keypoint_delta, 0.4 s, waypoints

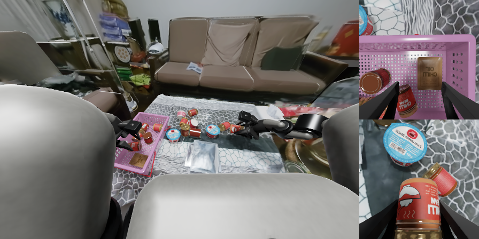R 303 424 351, -49 74 46, 40 -28 87, 48. L -202 373 237, 41 91 -11, -25 0 -97, 55. Base. Camera 516, -1 70 71, 100 2 0

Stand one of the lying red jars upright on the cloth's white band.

R473478478562517521508534447 L499501501499500494502500503 B500500500
